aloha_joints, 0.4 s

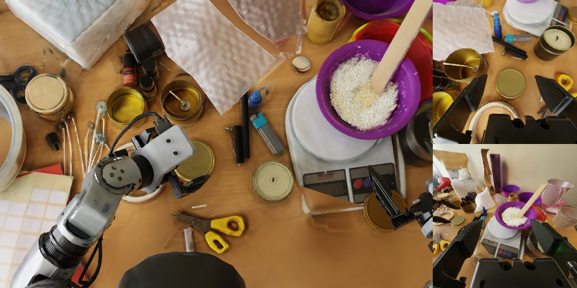R joints -7 -21 -58 -36 5 53 79, 237 -277 179, 88 36 -30, 38 -93 -2, 82. L joints -38 33 -26 -24 -17 64 -34, 280 13 54, 33 -66 -68, -89 -45 0, 82. Camera 105 -20 954, 21 -1 -98, -4 -100 0
[-0.656, 0.583, -0.447, -0.412, -0.299, 1.122, -0.595, 1.00, -0.125, -0.369, -1.017, -0.628, 0.096, 0.925, 1.376, 1.00]

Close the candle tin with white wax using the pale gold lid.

[-0.582, 0.553, -0.524, -0.247, -0.229, 0.900, -0.569, 1.00, -0.125, -0.369, -1.017, -0.628, 0.096, 0.925, 1.376, 1.00]
